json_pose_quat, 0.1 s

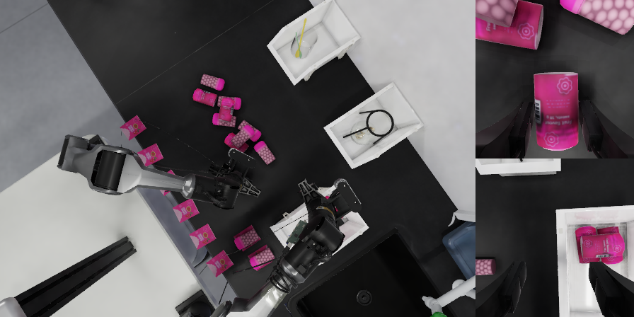R 484 -194 147, 34 8 -94, 2 -100 -7, 60. L 341 -15 25, 22 10 -97, 45 -89 1, 41. Camera 336 -26 935, 4 6 -100, 82 -57 0
{"right": {"position": [0.484, -0.194, 0.147], "rotation": [0.038, -0.985, -0.002, -0.170], "gripper": 0.060}, "left": {"position": [0.341, -0.015, 0.025], "rotation": [0.022, -0.965, -0.231, -0.120], "gripper": 0.041}}

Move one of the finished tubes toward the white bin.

{"left": {"position": [0.342, -0.013, 0.020], "rotation": [0.024, -0.964, -0.233, -0.125], "gripper": 0.031}}
